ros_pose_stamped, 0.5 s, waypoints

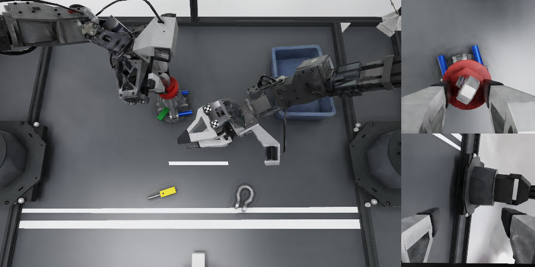R 18 18 154, -40 88 -26, -11 23 97, 57. L 152 69 151, -4 -46 -89, -100 9 -1, 30. Camera -130 -14 704, 29 1 -96, 0 -100 -1
right_pose: {position: {x: 0.0178, y: 0.0179, z: 0.1539}, orientation: {x: 0.168, y: -0.775, z: -0.595, w: 0.128}}
right_gripper: {position: 0.0572}
left_pose: {position: {x: 0.1520, y: 0.0692, z: 0.1507}, orientation: {x: 0.655, y: -0.717, z: 0.163, w: 0.174}}
left_gripper: {position: 0.0297}

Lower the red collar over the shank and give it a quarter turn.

right_pose: {position: {x: 0.0140, y: 0.0098, z: 0.1635}, orientation: {x: 0.208, y: -0.769, z: -0.594, w: 0.114}}
right_gripper: {position: 0.0574}
left_pose: {position: {x: 0.1529, y: 0.0713, z: 0.1493}, orientation: {x: 0.656, y: -0.717, z: 0.161, w: 0.169}}
left_gripper: {position: 0.0397}
